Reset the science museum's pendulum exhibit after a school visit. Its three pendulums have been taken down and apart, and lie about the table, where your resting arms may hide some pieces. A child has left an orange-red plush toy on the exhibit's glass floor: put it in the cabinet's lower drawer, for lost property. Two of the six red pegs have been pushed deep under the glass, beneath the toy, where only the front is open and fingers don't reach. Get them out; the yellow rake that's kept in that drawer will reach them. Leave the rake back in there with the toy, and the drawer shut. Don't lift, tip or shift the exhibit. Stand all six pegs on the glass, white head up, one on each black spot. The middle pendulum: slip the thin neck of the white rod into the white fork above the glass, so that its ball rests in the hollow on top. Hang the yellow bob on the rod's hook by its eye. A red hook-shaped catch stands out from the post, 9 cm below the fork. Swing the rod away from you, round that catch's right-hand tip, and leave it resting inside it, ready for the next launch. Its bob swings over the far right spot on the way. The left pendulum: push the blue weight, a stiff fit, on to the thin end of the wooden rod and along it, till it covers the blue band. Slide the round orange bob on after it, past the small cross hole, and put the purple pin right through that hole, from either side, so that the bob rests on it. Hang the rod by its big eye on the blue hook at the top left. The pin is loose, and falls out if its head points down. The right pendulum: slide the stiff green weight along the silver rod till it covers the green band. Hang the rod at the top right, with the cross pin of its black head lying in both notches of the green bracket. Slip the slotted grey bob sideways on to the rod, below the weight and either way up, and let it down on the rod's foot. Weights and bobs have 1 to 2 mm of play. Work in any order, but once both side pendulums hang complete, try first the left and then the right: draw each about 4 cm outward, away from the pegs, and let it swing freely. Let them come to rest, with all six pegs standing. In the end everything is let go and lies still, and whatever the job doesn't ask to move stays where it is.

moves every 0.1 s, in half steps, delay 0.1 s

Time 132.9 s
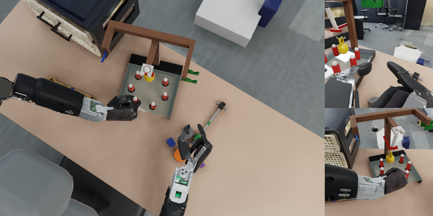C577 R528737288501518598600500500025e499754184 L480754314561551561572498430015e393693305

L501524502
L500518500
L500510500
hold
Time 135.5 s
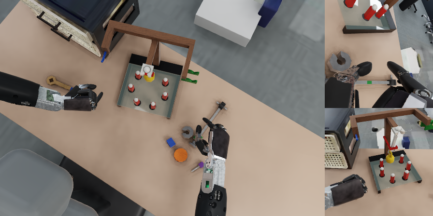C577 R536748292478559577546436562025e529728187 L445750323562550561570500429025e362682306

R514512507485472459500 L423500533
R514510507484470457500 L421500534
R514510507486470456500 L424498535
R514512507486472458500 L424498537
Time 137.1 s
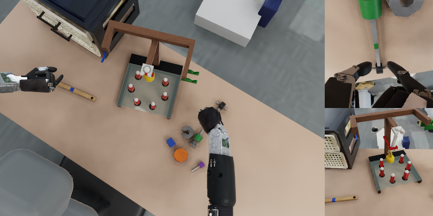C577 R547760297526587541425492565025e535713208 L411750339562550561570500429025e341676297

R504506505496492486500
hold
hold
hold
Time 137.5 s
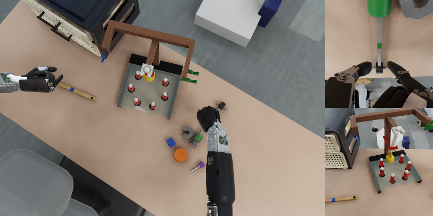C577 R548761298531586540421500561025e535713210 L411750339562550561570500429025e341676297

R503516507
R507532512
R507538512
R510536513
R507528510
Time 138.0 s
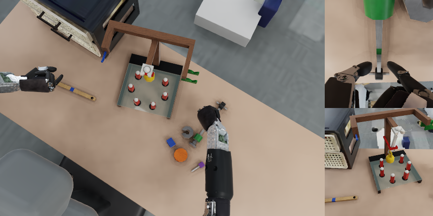C577 R550767300531586541421500561025e533715213 L411750339562550561570500429025e341676297

R503518507
R502508504
hold
hold
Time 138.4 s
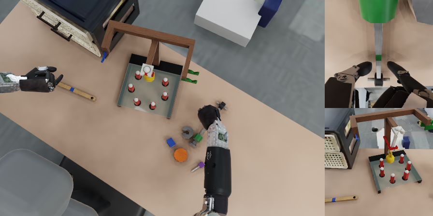C577 R551770301531586540421500561025e532717215 L411750339562550561570500429025e341676297

hold
R500500500500500500476
R500500500500500500476
hold
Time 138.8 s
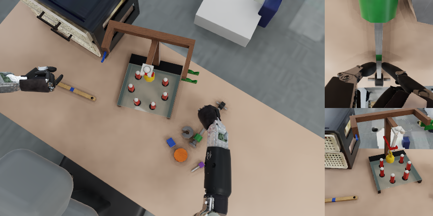C577 R551770301531586541421500561008e532717215 L411750339562550561570500429025e341676297

hold
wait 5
R500484500 L511490485492500497519
R500468500 L523482468482502494519
R483452501507500512497 L534476462479502492511
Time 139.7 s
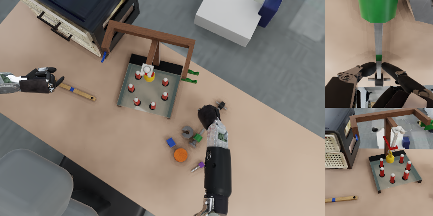C577 R550769301531586540421500561007e533716214 L412749336562552559570496429036e341676296

R463444501514498522497 L533476460479502492505
R452454499519498529497 L533476460478502494500
R445466499521498534497 L533476460478502494500
R442472497523498538497 L535474459477502492500
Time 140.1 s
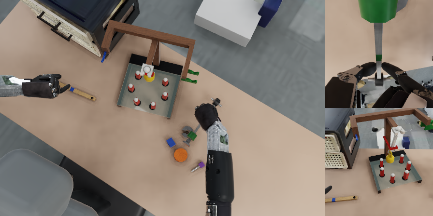C577 R542759301515585550422479559007e534715210 L419744328565558549569481430041e340674296

R442470497523500538497 L535474459477502492500
R442472497524500540497 L535474459477502492500
R441470499524498542497 L532476458477502492500
R443470498524498542497 L534476457477502492500
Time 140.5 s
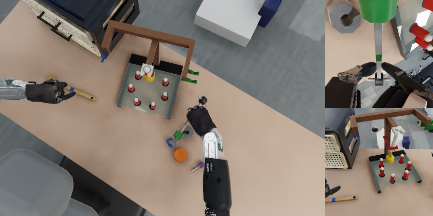C577 R529752301491575565433447552007e534717204 L425739319568562538567465435041e340674296

R441470499527498543497 L536476456477502492500
R440472497526498545497 L537476458477504492500
R438474498526498545497 L535478459475504493500
R439472500528498545497 L534476457475502493500e505514507
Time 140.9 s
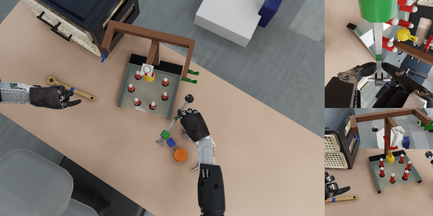C577 R517746302468554578455419538007e532723200 L432735311572565525565451441041e342674296

R439472500526498545497 L536476456477502492500e505516507
R441472499526498545497 L533480455475502491500
R438470498526498545497 L533478455475502493500
R438470498526498545497 L534478457477504492500
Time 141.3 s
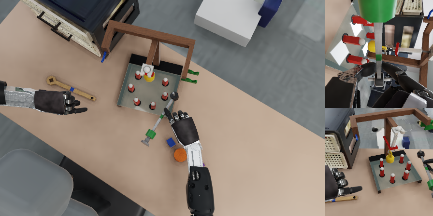C577 R504740302454524585484403519007e527731199 L439730302576564513561438451041e343676298

R439470500527498543497 L534478457477504492500
R441472499524498542497 L534478457475502493500
R441470499525498544497 L533478455475502493500
R439470500524498542497 L533478455477502492500
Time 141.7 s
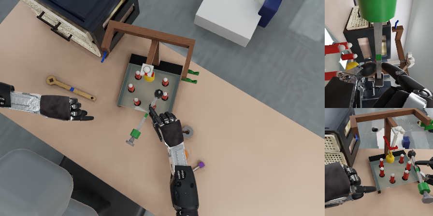C577 R491733302450492586516401499007e519742200 L446725293579561501557427462041e347678300

R437470501524498540497e421562514 L534478457477502492500
R445474499519498533497e416558512 L528482464481502495500
R456478499517500530497 L523484468485502496500
R462478499515500524497 L520486472485502496500
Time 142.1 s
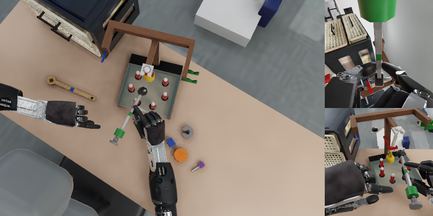C577 R479727302455465582541410485007e505752203 L452721285581557491554420473041e351681302

R462482499512498523497 L520486472485502496500
R478490499507500512497e448522505 L513492484492500497500
R494498501e462516499 L504498494
hold
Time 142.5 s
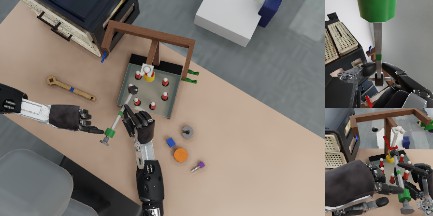C577 R473725302459454579551417479007e496756205 L455719281583555487552417479041e353683303

hold
hold
hold
L513508499
L525516498499502498500
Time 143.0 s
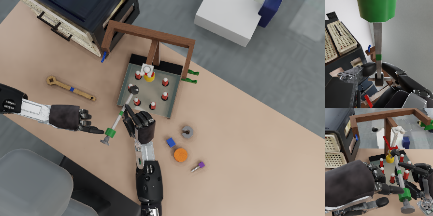C577 R473724302460454579552417478007e495757205 L455719281583555486551417479041e354683304

L530522498
L529522501499500498500
L522518501
L516514502
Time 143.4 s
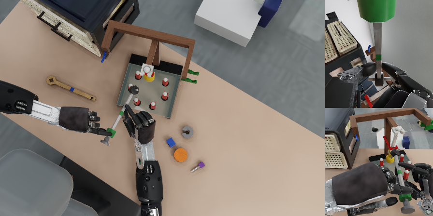C577 R473724302460454579552417478007e494757205 L461723280583553485550416479041e360686306

L509508501
L503504503
hold
hold
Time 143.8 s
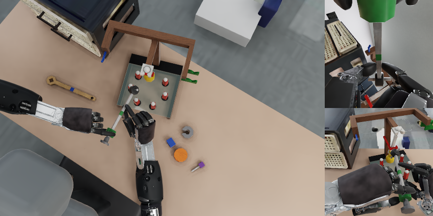C577 R473724302460454579552417478007e494757205 L463724280583553485550416479041e362688306

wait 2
L500500500499500498460
L500500500499500498460
L500500500498500501479
L500500500500500500479
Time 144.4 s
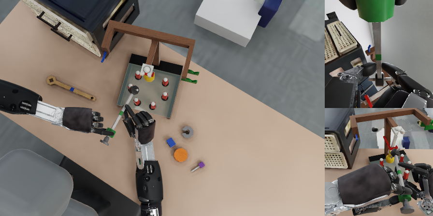C577 R473724302460454579552417478007e494757205 L463725280584553485549416479026e362688306

L500500500500500500479
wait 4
L506500515
L514500527
L518502536
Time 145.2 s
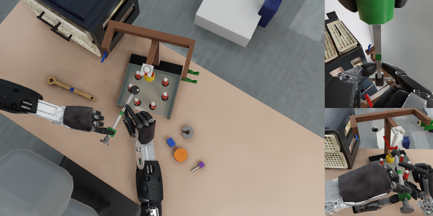C577 R474725302460455580552417478007e494757205 L463725282584553484549416479026e362688306

L519502540
L519502540
L519502540
L517502539
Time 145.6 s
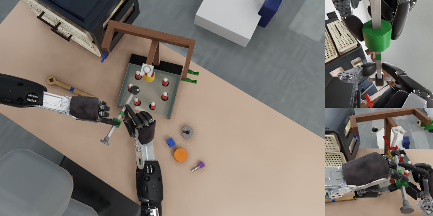C577 R474725302460455580552417479007e494757205 L467725289584553484549416479026e365689307

L516502537
L513502529
L509502522
L506500513
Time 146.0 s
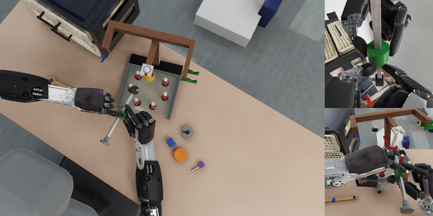C577 R473725302460454579552417479007e494757205 L470725295584553484549415479026e367689307

L501500506
hold
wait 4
R500500500500500500528
R500500500500500500528
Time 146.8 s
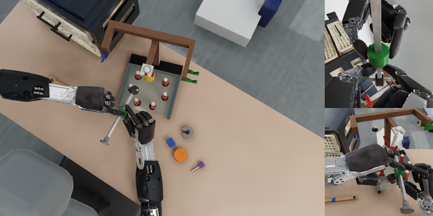C577 R473725302460454579552417479009e494757205 L471725296584553485549415479026e368689307

R500500500500500500516
R500504500498500501506
R500504500
hold
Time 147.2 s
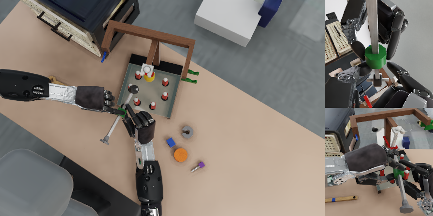C577 R473724302460454579552417478024e495757205 L470725296584553485550416479026e368689307

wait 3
R500502500497496493500
R502502499492494486500
R506498498487490475500e521492493
R506498498484488468500e533486495
R510496498482486462500
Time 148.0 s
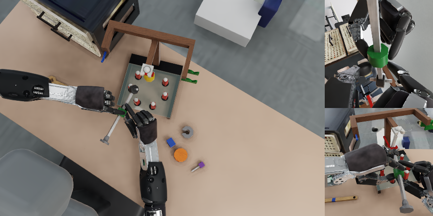C577 R473725302449467580541410489024e499755204 L470725296584553485550416479026e368689307

R508496499478484459500
R504494500477484457500
R503492503477484457500
R505492502479482457500
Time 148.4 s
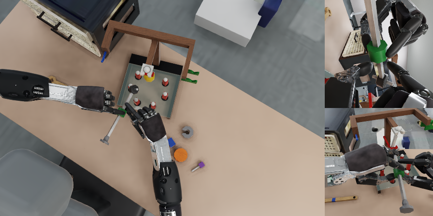C577 R474725302435498576513401509024e510748205 L470725296584553485550416479026e368689307

R505492502479482457500
R503492503477484457500
R502494504477482457500
R501494506477482457500
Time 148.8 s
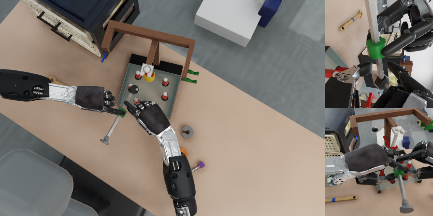C577 R475725302430533564480406526024e521738210 L470725296584553485550416479026e368689307

R503494507477484457500
R502494506479484457500
R501496508479482457500
R499498509480484463500
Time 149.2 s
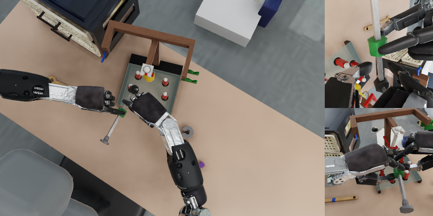C577 R475725303438564546448423537024e526727219 L470725296584553485550416479026e368689307

R499498509484488468500
R500498504487490475500
R500498504490492482500
R499498503495496489500
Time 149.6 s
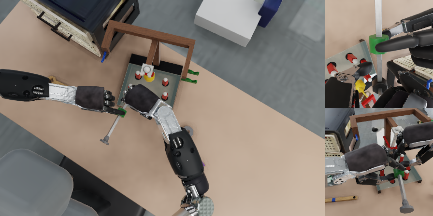C577 R475725304451581532430441540024e527719227 L470725296584553485550416479026e368689307

R499498503497496493500e509468507
Re510472502
R505498502
hold
